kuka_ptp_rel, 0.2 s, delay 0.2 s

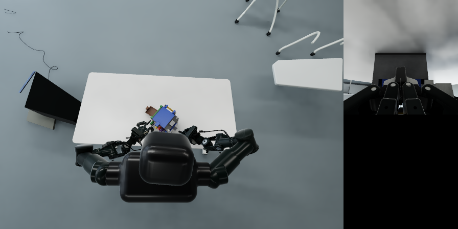R joints 56 -41 -26 108 -113 -8 -23, 278 -113 68, 42 57 -71, -80 60 0, 3. L joints -22 28 -6 -93 137 14 30, 337 97 78, 73 -49 -47, -60 -79 -10, 30. Camera 10 -45 1283, 31 0 -95, 2 -100 1

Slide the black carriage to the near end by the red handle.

L: PTP_REL {A1 0.10, A2 -0.35, A3 -0.11, A4 0.93, A5 -0.64, A6 0.68, A7 -0.97}
L: GRIP(21.3)
